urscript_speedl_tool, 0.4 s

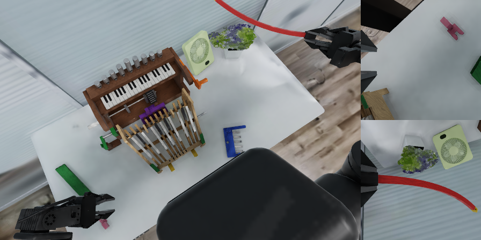R 441 536 467, -52 45 72, 0 -84 54, 20. L -230 684 -69, 45 89 5, -9 -1 100, 28. Camera 848, 0 95 31, 100 0 0

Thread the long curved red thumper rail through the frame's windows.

speedl(in_tool([0.011, 0.070, 0.007, 0.03, 0.25, -0.69]), a=5) # right
rq_move(255) # right
speedl(in_tool([0.099, -0.104, -0.033, -0.17, 0.12, -0.36]), a=5) # left
rq_move(187) # left
